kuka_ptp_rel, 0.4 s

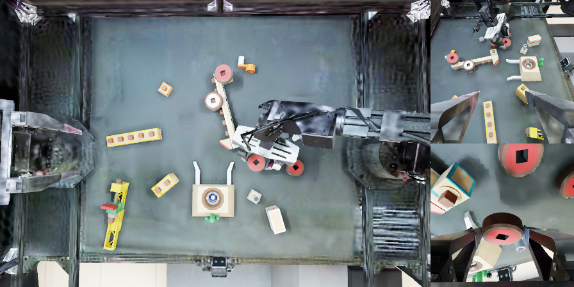R joints -11 9 22 27 63 88, -20 -97 81, -40 5 -91, -36 -93 11, 51. L joints -1 -61 40 0 58 -1, 0 252 307, -1 -78 -62, -100 2 0, 60. Camera -1 1 700, 4 2 -100, 1 -100 -2

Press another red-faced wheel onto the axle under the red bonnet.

R: PTP_REL {A1 -1.41, A2 0.28, A3 -5.26, A4 -5.12, A5 -2.29, A6 23.70}
R: GRIP(10.0)
L: GRIP(60.6)
